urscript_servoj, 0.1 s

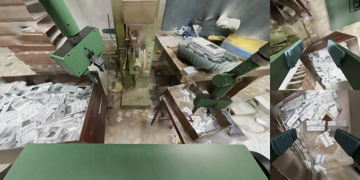R joints 37 89 -85 -115 -15 -18 24, 411 -425 707, -9 0 -100, 11 99 -1, 86. L joints -37 71 -7 -109 -120 93 18, 434 158 1004, 16 -6 -99, -91 37 -17, 54. Torso joints 522. Base. Head 0 50. Camera 138 0 1259, 64 1 -77, 1 -100 0
servoj([0.6413, 1.5488, -1.4773, -2.0082, -0.2627, -0.3113, 0.4103]) # right
rq_move(0) # right
servoj([-0.6449, 1.2417, -0.1309, -1.9068, -2.0963, 1.6160, 0.3117]) # left
rq_move(93) # left
set_torso([0.522])
set_base([0.000, 0.000, 0.0000])
set_head([-0.0001, 0.8748])

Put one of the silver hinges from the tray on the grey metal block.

servoj([0.6078, 1.5561, -1.4827, -2.0067, -0.2648, -0.2808, 0.4137]) # right
rq_move(91) # left
set_base([0.000, 0.000, -0.0007])
